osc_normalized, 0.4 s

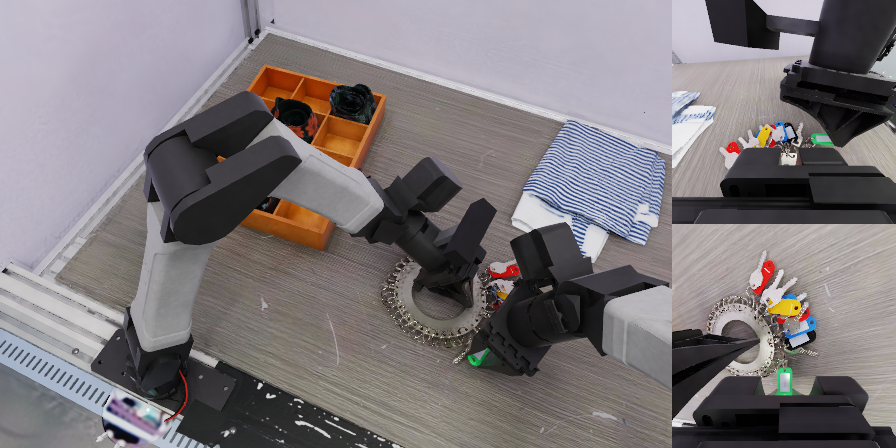R 187 -86 43, 19 24 -95, -30 -91 -29, 18. L 274 -51 21, -10 -87 -49, -99 13 -2, 0. Camera -126 -3 719, 53 22 -82, 40 -92 1

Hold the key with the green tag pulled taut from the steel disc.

[0.011, 0.005, 0.003, 0.015, -0.027, 0.001, 1.00, 0.049, -0.090, 0.124, -0.133, -0.080, -0.043, 1.00]
